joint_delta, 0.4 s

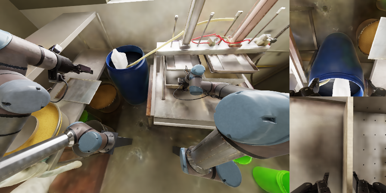R joints 89 -69 113 -146 -89 87, 586 -250 56, 20 1 -98, 98 6 21, 47. L joints 73 -126 112 -103 -81 -16, 378 448 426, 49 1 -87, -2 100 0, 87. Camera 71 -4 768, 46 15 -88, 16 -98 -8

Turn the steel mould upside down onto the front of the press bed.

R500500499498500500453
